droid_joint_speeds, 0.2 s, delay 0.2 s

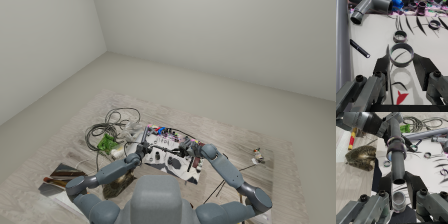R joints -17 24 -17 111 52 -35 -40, 463 -84 199, 28 77 -57, 94 -35 -1, 19. L joints 16 -39 41 -104 -81 20 -30, 596 90 48, 73 -35 -59, -38 -92 9, 31. Camera -88 -18 1243, 68 -3 -74, 0 -100 3

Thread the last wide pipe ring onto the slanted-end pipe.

[0.00, 0.00, 0.00, 0.00, 0.00, 0.00, 0.00, 1.00, 0.32, 0.30, -0.19, 0.40, -0.50, -0.62, 1.74, 1.00]
